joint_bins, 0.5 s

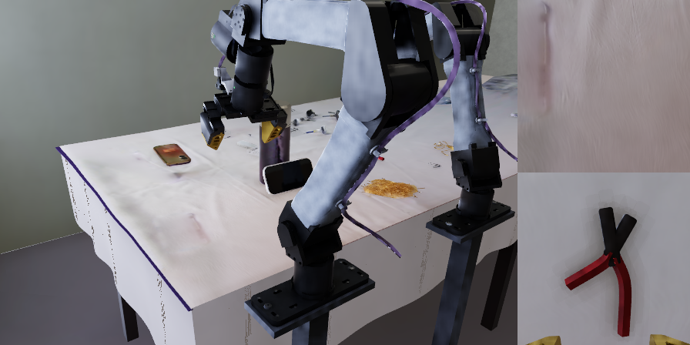R joints -18 114 95 -58 -4 -15, 414 -355 110, 24 0 -97, -5 -100 -1, 31. L joints 1 62 64 -69 5 10, 232 219 206, 39 -8 -92, -17 -98 1, 92. Camera -417 617 448, 77 -52 -38, -56 -83 0

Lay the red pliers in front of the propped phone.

122 131 101 157 127 122 87 128 128 128 128 128 128 255
